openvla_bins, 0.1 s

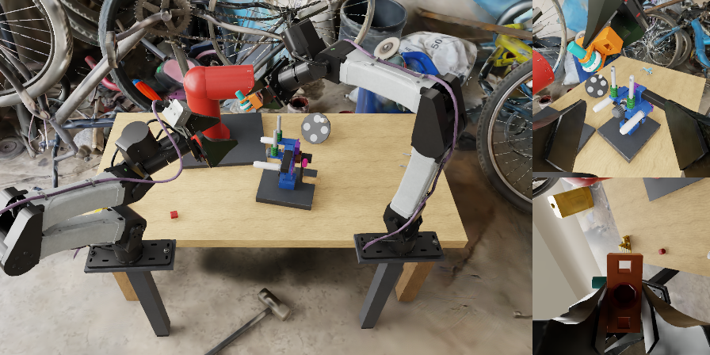R -26 -194 1073, -63 12 77, 58 73 36, 32. L -102 -109 1023, 83 -52 19, 53 64 -56, 86. Camera 1402, 0 -66 -75

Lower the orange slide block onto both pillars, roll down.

133 128 126 132 142 117 0 128 128 128 128 128 128 255
